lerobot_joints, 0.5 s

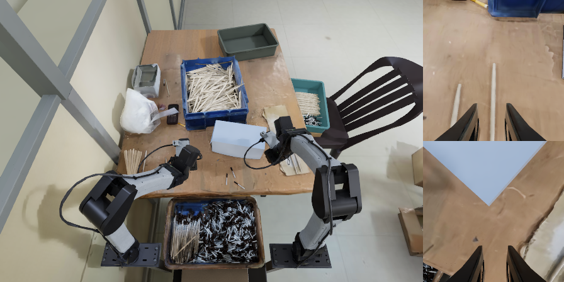R joints 8 103 73 -48 -6 -23, 364 -242 81, 18 12 -98, 52 -85 -1, 23. L joints -37 99 50 0 -28 -32, 378 127 75, 74 3 -68, 9 -99 5, 25. Camera -98 -2 952, 54 2 -84, 1 -100 -2
{"right_j1.pos": 8.0, "right_j2.pos": 102.7, "right_j3.pos": 72.8, "right_j4.pos": -48.4, "right_j5.pos": -5.6, "right_j6.pos": -22.7, "right_grip.pos": 24, "left_j1.pos": -36.5, "left_j2.pos": 99.1, "left_j3.pos": 50.0, "left_j4.pos": -0.4, "left_j5.pos": -27.8, "left_j6.pos": -32.5, "left_grip.pos": 26}

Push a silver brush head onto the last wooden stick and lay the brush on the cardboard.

{"right_j1.pos": 18.3, "right_j2.pos": 100.3, "right_j3.pos": 73.7, "right_j4.pos": -54.3, "right_j5.pos": -3.4, "right_j6.pos": -20.6, "right_grip.pos": 25, "left_j1.pos": -36.7, "left_j2.pos": 101.0, "left_j3.pos": 49.1, "left_j4.pos": -0.7, "left_j5.pos": -26.8, "left_j6.pos": -31.0, "left_grip.pos": 26}
